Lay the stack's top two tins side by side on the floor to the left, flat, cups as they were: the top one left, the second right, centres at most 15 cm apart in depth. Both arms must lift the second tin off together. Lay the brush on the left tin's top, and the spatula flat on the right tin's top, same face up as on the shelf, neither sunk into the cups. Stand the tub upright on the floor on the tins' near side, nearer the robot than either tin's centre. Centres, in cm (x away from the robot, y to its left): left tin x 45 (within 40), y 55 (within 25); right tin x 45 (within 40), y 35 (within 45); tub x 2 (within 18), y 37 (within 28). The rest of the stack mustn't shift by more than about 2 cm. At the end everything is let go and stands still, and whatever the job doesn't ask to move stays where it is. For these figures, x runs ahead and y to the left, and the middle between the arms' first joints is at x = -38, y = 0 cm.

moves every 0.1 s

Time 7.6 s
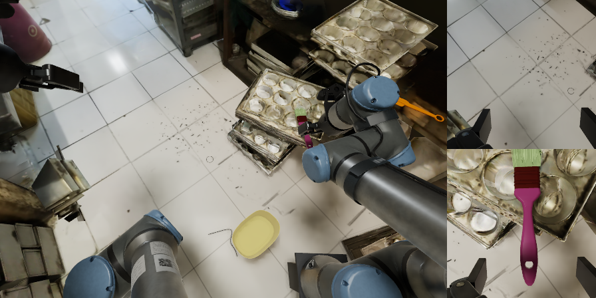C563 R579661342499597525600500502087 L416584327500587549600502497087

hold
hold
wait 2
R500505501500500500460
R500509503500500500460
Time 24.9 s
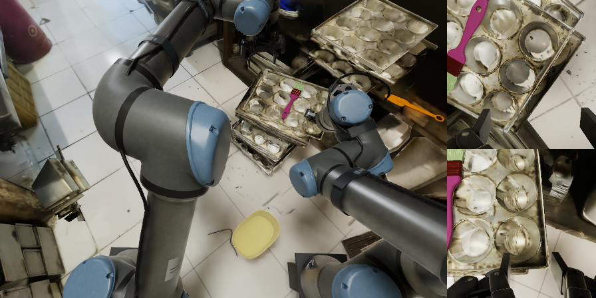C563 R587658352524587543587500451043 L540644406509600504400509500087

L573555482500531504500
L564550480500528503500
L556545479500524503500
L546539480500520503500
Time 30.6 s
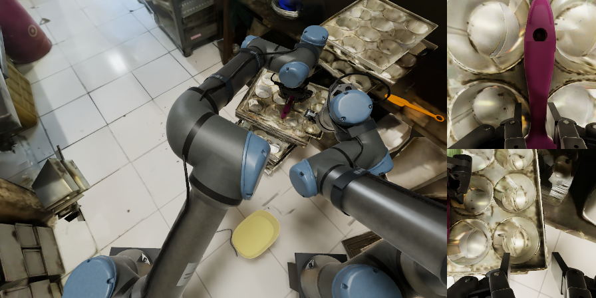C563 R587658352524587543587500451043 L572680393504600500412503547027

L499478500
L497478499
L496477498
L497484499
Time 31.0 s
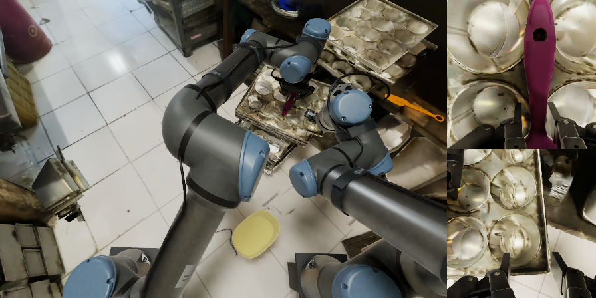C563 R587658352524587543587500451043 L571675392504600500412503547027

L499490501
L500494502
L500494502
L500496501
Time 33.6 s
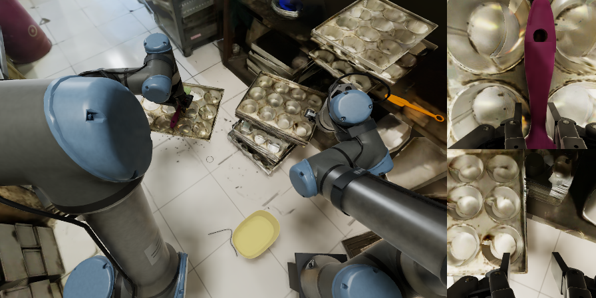C563 R587658352524587543587500451043 L452679382502600501402502521027

L461507468500496500490
L477504480
L491502491
L498501498
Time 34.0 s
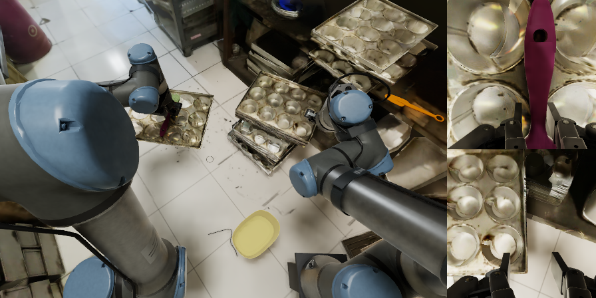C563 R587658352524587543587500451043 L444680375502600501402502518027

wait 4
L497502505
L487506519499499500490
L472513539499498500490
L454523557500497501490
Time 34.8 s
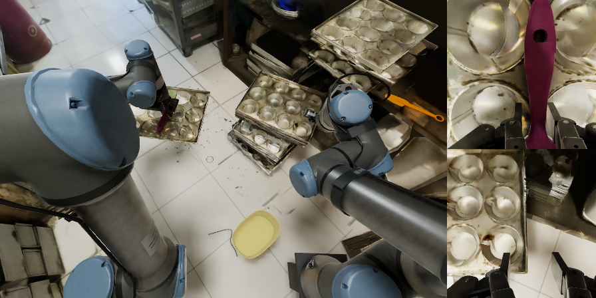C563 R587658352524587543587500451043 L440682381502600500402502517027

L439533568500497501490
L424543574500496501490
L413552574499495500490
L404562568499495500490
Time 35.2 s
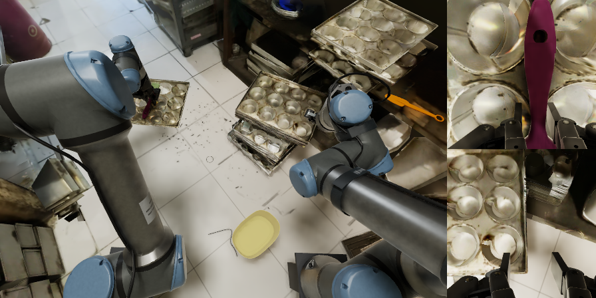C563 R587658352524587543587500451043 L410698410501600501401501511027

L400569559499495500490
L400574547499496501490
L405573534500496501490
L415569522500496501490
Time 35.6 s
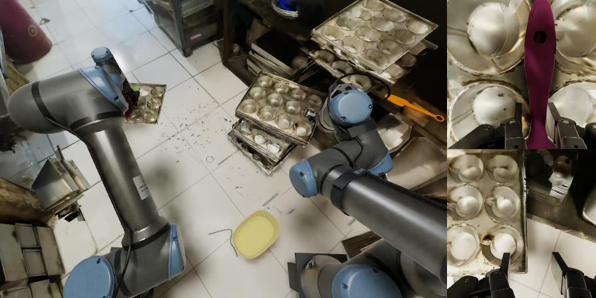C563 R587658352524587543587500451043 L378721426500600500400500507027

L429560512500496500490
L446548506
L467531501
L486515500
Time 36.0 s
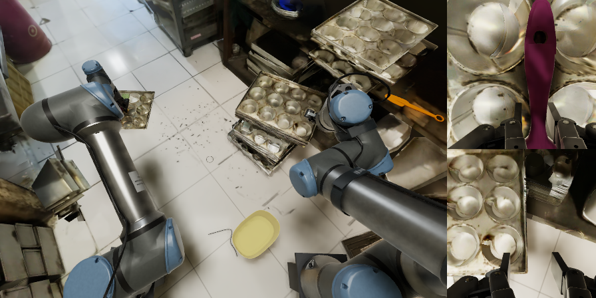C563 R587658352524587543587500451043 L357739429500600500400500503027

L497504499
hold
hold
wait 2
R502505503500500500486 L500504500
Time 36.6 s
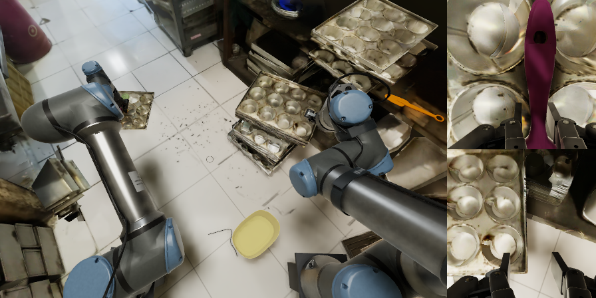C563 R587658352524587544587500451043 L356740429500600500400500503027

R503510505500500500486 L500507500
R504513506500500500486 L500510500
R503512505 L500509500
R503511505 L500508500
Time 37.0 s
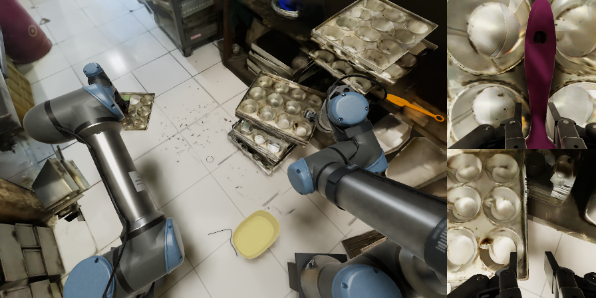C563 R588661354524587544587501451029 L356743429500600500400500503027

R503510504 L500507501
R503509504 L500506501
R502507503 L500505501
R502507502 L500504500
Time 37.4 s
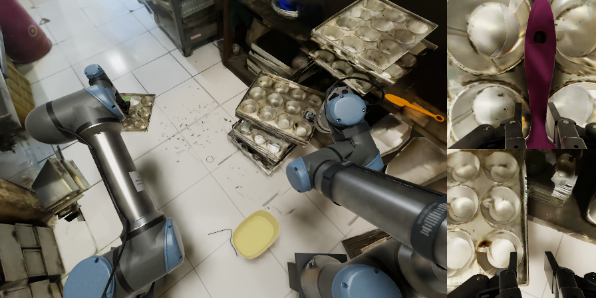C563 R589665355524587544587500451029 L356745429500600500400500503027

R501506502 L500504500
R502506503 L500504500
R501506502 L500505500
R502505502 L500504500
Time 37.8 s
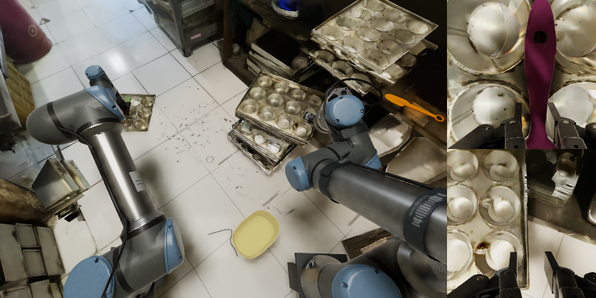C563 R589667356524587544587500451029 L356746429500600500400500503027

R501504502 L500504501
R502504502 L500503501
R501504502 L500503500
R501503502 L501503500
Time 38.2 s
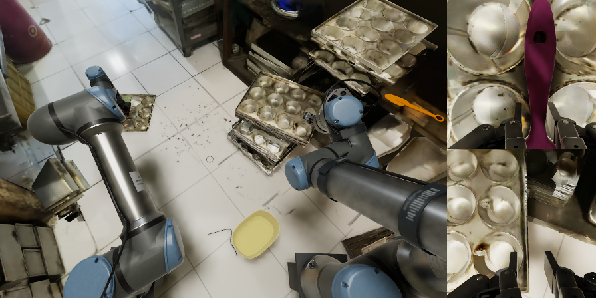C563 R590668357524587544587500451029 L356747429500600500400500503027

R500503502 L500503500
R500502502 L500503500
R500502502 L500502500
R501502501 L500503500
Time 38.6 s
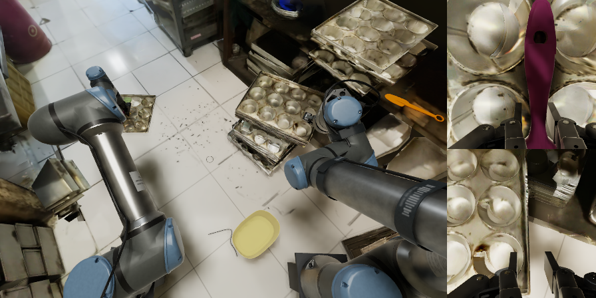C563 R590669357524587544587500451029 L356747429500600500400500503027

R501502501 L500503500
R501503501 L500503500
R501503501
R501503501 L500502500
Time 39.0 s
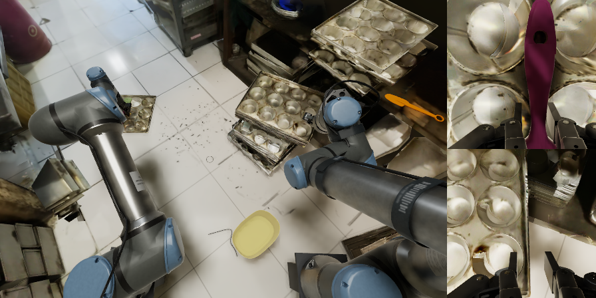C563 R590670358524587544587500451029 L356748429500600500400500503027

R501502501
R500502502 L500502500
R500502501 L500502500
hold
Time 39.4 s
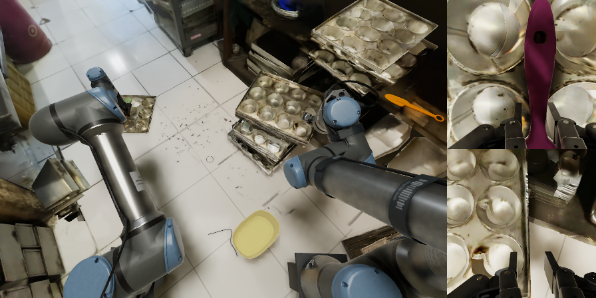C563 R590671358524587544587500451029 L356749429500600500400500503027

hold
hold
hold
L500500500499499500514
L500500500499499500513
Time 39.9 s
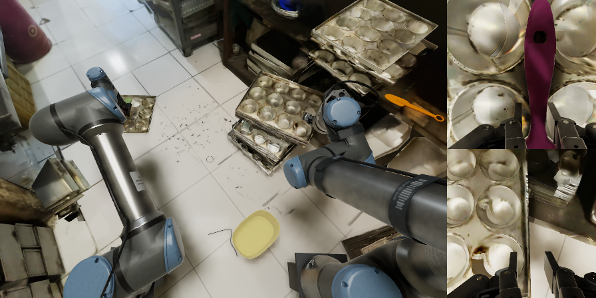C563 R590671358524587544587500451029 L356749429500600500400500503029

L500500500500500500513
L501501500500500500508
hold
hold
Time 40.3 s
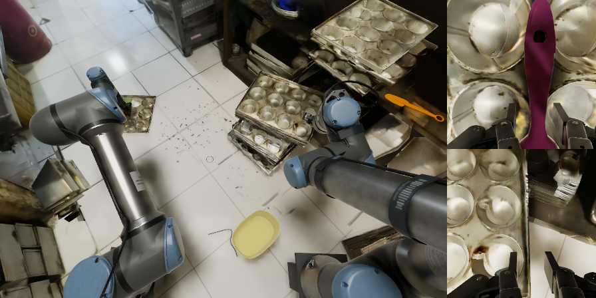C563 R590671358524587544587500451029 L356749429500600500400500502040

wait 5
L501495499
L500488499
L500482500
L499480502
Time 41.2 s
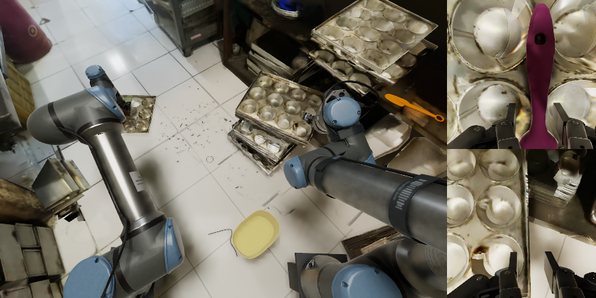C563 R590671358524587544587500451029 L356745429500600499400500502040

L499483501
L499483501
L499482501
L499480501
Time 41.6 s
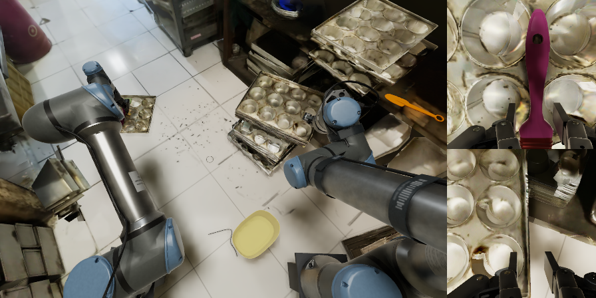C563 R590671358524587544587500451029 L356740429500600499400500502040

L500482501
L499488501
L499494501
L499497501
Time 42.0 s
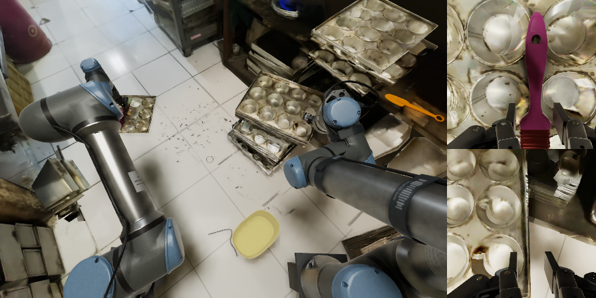C563 R590671358524587544587500451029 L356737429500600499400500502040

L499497501
L499497501
L499497501
L499498500
hold
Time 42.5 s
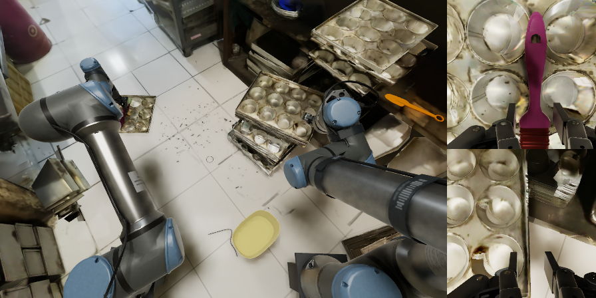C563 R590671358524587544587500451029 L356736429500600499400500502040

hold
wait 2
L511496505501501500500
L541484520503504501500
L587467538505508502500
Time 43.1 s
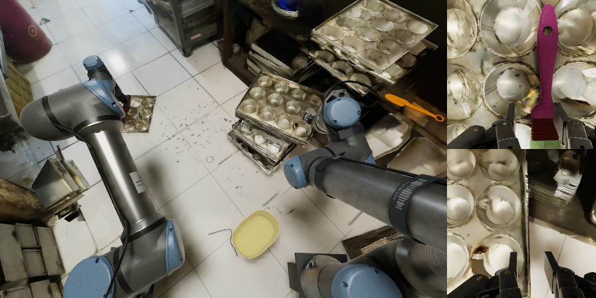C563 R590671358524587544587500451029 L364733433500600502400499505040

L635450550508511502500
L599464534506508501500
L621457530507509500500
L656445525509512500500
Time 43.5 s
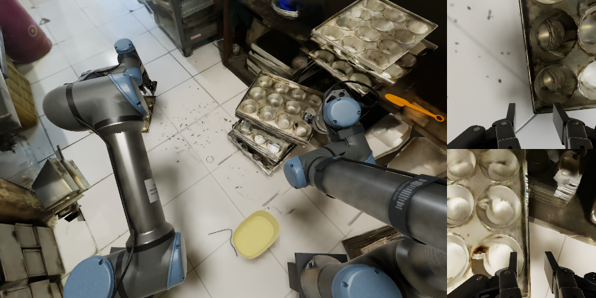C563 R590671358524587544587500451029 L407717447499599510401497517040

L641451520508511500500
L647448506508511499500
L668442490508512497500
L651449489507511497500
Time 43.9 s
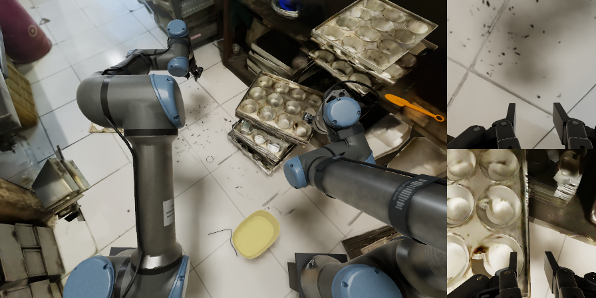C563 R590671358524587544587500451029 L467696448503598521405496532040

L639452475507511496500
L640451463507511496500
L625457465506510496500
L598463464505508496500
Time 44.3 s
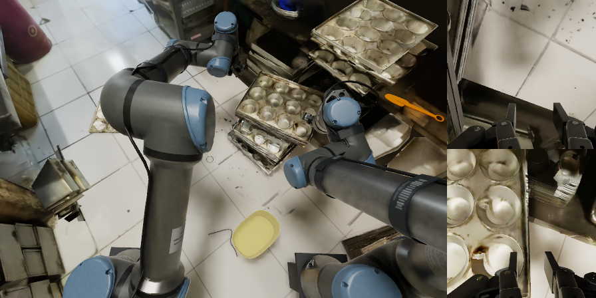C563 R590671358524587544587500451029 L512680437510595528410497543040

L582470464504507496500
L583470462504507497500
L536487482502503499500
L509497496
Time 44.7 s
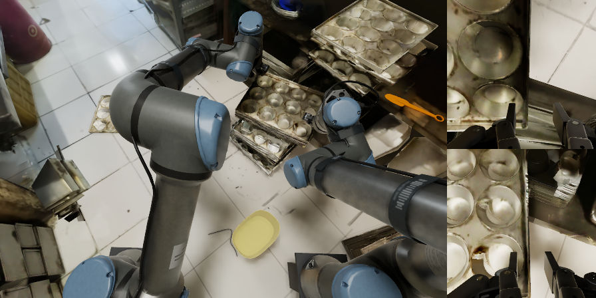C563 R590671358524587544587500451029 L533672428515594531412498548040

hold
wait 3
R501504502 L502506501500500500490
R503507504 L503512503500500500490
R503510505 L503517504500500500490
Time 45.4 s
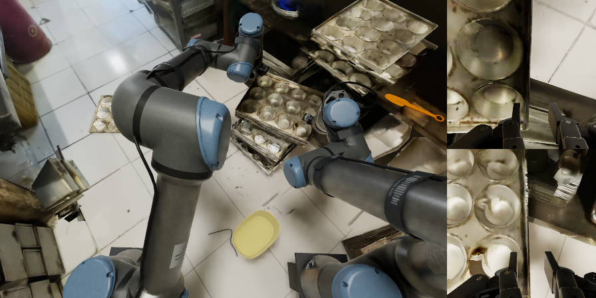C563 R591673359524587543587500451029 L534674428515594531412498548030

R503509505 L503516504
R502508505 L502514504
R503507505501499501500 L502512504
R502508505 L502511503
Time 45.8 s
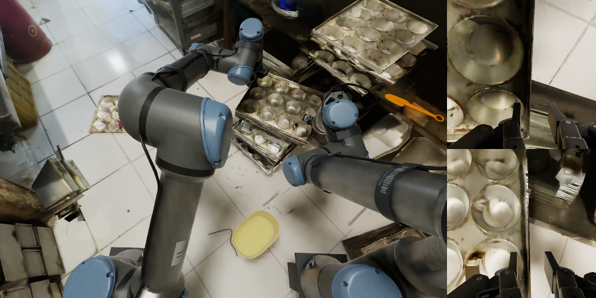C563 R592675360524587544587501451029 L535678429515594531412498548030

R503509504 L502509502
R502509504 L502508502
R502507504 L501508502
R501506504 L501508502
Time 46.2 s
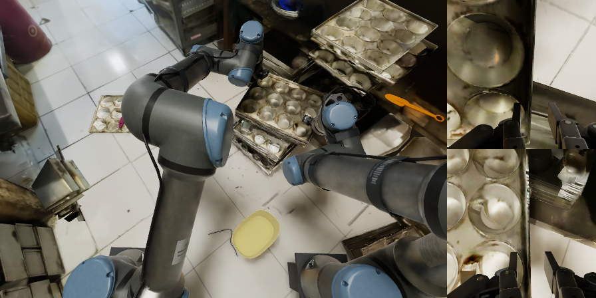C563 R593679362523587544587501451029 L535681430515594531412498548030

R502505504 L501507501
R502505504 L501506501
R502504503 L501506501
R501504502 L501505501
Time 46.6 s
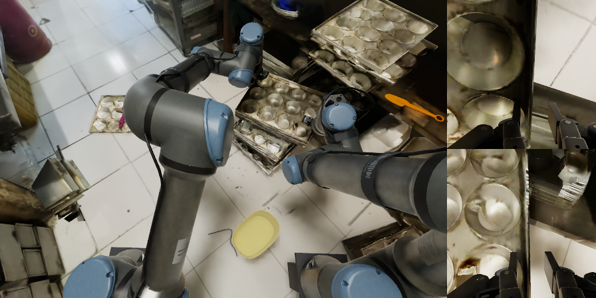C563 R594681363523587544587501451029 L535683431515594531412498548030

R500502502 L501504501
R500502502 L501503500
R501502503 L501502500
R501503503 L500502500
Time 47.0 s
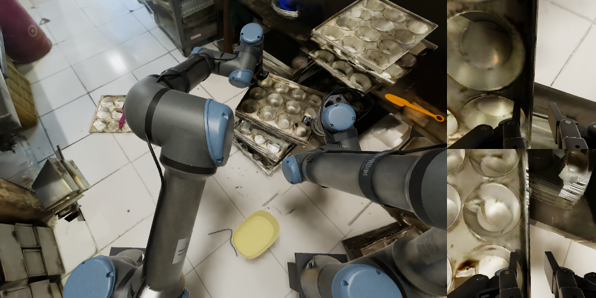C563 R594682363523587544587501451029 L536683431515594531412498548030

R501502503 L500502500
R500502502
R500502502
R500502502
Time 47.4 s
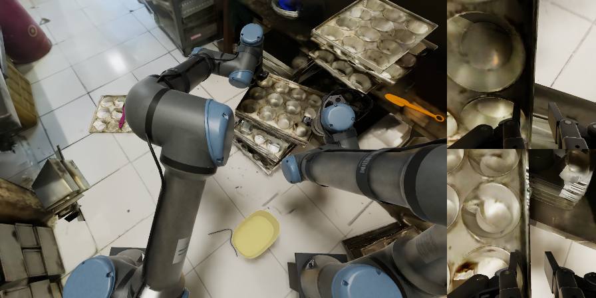C563 R594683364523587544587501451029 L536683431515594531412498548030

R501501502
R501501502
R501502502
R500502502
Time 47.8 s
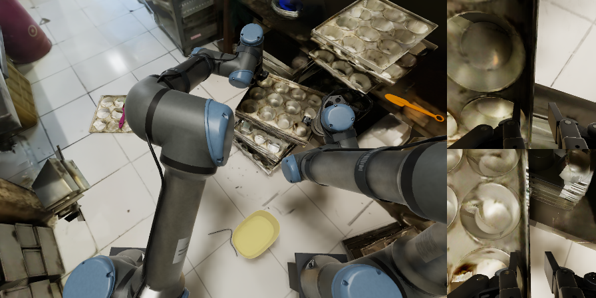C563 R595684364523587544587501451029 L536683431515594531412498548030

R500502502
R500502502
R500502502
hold
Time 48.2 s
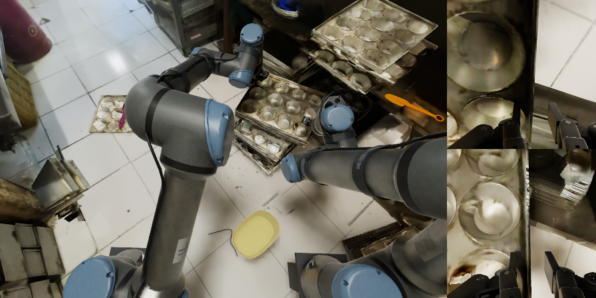C563 R595685364523587544587501451029 L536683431515594531412498548030

hold
hold
hold
R500499501500500500470 L500500500499500500470
R500499500500500500470 L500500500499500500470
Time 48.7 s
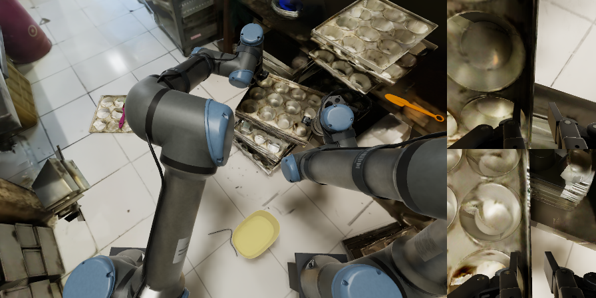C563 R595684365523587544587502451029 L536683431515594531412498548029

R500500500500500500471 L500500500499500500471
R500500500500500500486 L499501500500500500487
L498500501
L498500501
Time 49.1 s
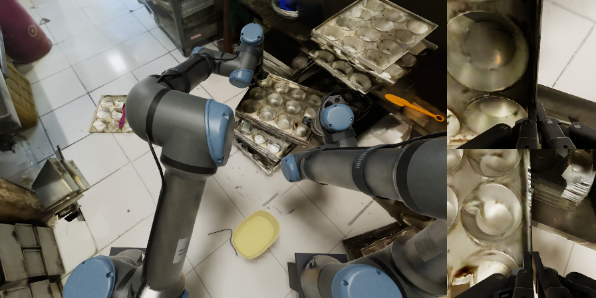C563 R594684365523587544588502452004 L536683431516594531413499549003

L498500501
L498500501
L498500501
L498500501
L498500501
R502494499 L498494501
R502488499 L498488501
R501483499 L498482501
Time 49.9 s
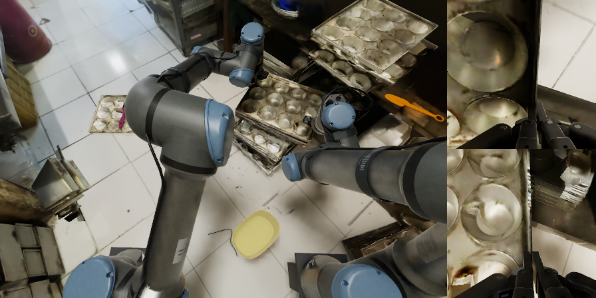C563 R594682365523587544588502452004 L536682430515594530413499549003

R501483500 L498478502
R501483500 L498478502
R501489500 L498484502
R501495500 L498490502
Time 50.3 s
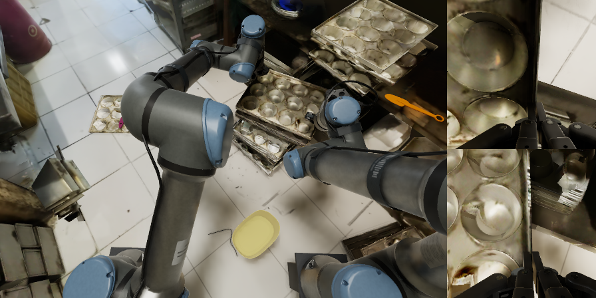C563 R594677365523587544587502452004 L536677430515594530413499549003

L498495502
L498495502
L498495502
L498495502
L498495502
L498495502
L498497502
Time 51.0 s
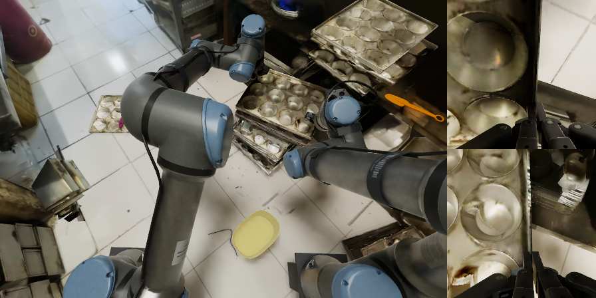C563 R594677365523587544587502452004 L536677430515594530413499549003

L498497502
L498497502
L498497502
L498497502
L498497502
L498497502
L498497502
L498497502
L498497502
R496500501 L492497503
R492500503500499500496 L487497503501498500497
R488500505 L482497504
R488500505500498500496 L481498503
R487500505 L481498504500498500497
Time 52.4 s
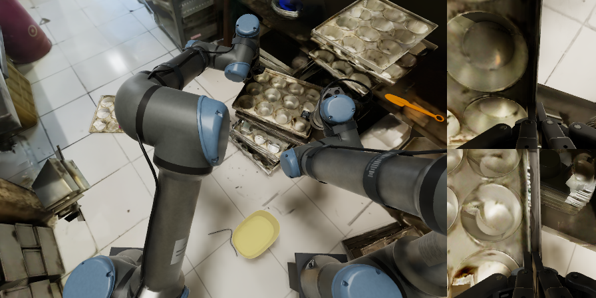C563 R590677366522587545588502453004 L531676431515594531412499547003

R490501504500498500496 L483498503
R489501504 L484498503
R489501504500498499496 L483498502500498500497
R487501504 L481497503
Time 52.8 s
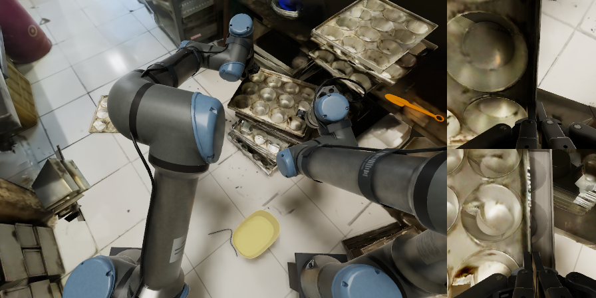C563 R586677368521586546589502455004 L525677432514594531411499545003

R488501505500498500496 L481497503500498500497
R488501505 L481497503501498500497
R488501505499498500496 L482498503
R487501504 L481498504501498500497
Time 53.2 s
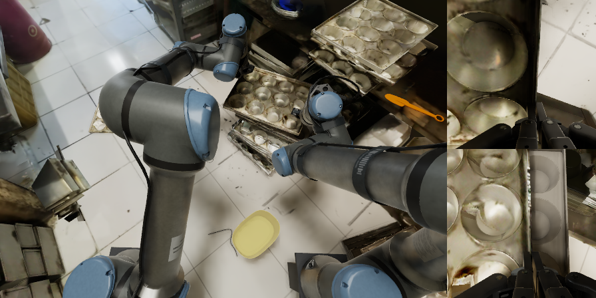C563 R581677370520587546590502457004 L519676432514594531410499544003

R487500504 L482498504500498501497
R492501503 L487498503
R492501503500499500496 L486498502
R491501504 L485498502500498500497
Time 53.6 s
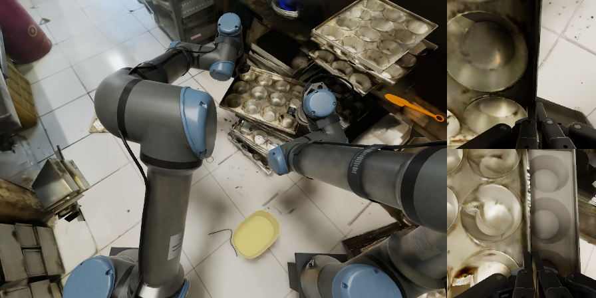C563 R578677372520587546591502458004 L515676433513594531409498542003

R487500505500498500496 L481498503
R487501505 L481498503501498500497
R488501505500498499496 L481498503501498500497
R488501505 L481498503
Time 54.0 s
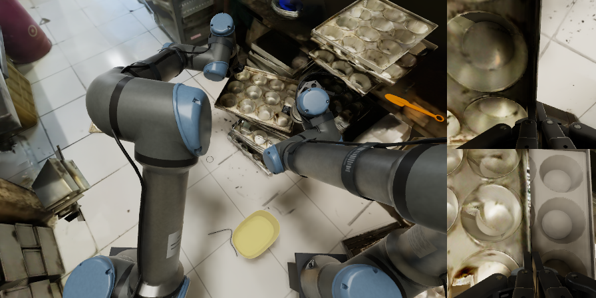C563 R573676374519586547592502460004 L509676434512594532409498540003

R488500505500498500496 L482498503500498500497
R487501504 L482497503
R492501502499498500496 L487498502
R491501503 L486498502500498500497
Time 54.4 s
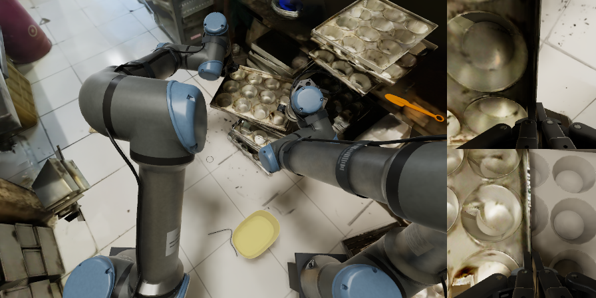C563 R569676375518587547592502462004 L504676434512594532408498539003

R491501504 L486498502
R487501505500499500496 L481497503500497500497
R488501505 L482498503
R488501505500498500496 L482498503501498500497
